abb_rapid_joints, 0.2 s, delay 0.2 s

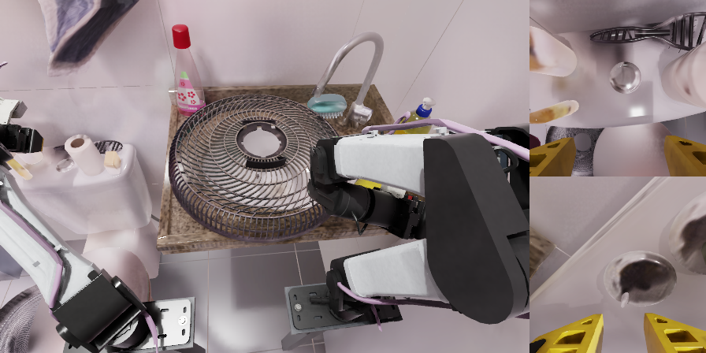R joints 7 76 30 -88 68 87, 94 -333 141, -14 -95 -27, -69 -10 72, 26. L joints 42 146 120 -44 17 43, 453 533 -3, 44 1 -90, -7 -100 -4, 58. Camera -87 0 553, 58 -11 -81, -11 -99 6
T_ROB_R: MoveAbsJ [7.0,75.9,30.3,-88.0,67.8,87.5], vmax, fine, tool0;
T_ROB_R: g_MoveTo 26.0;
T_ROB_L: MoveAbsJ [42.2,145.9,120.4,-44.0,16.9,43.2], vmax, fine, tool0;
T_ROB_L: g_MoveTo 58.2;

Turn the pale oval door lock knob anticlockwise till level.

T_ROB_R: MoveAbsJ [0.2,68.4,28.5,-77.5,71.7,71.1], vmax, fine, tool0;
T_ROB_R: g_MoveTo 25.8;
T_ROB_L: g_MoveTo 58.7;
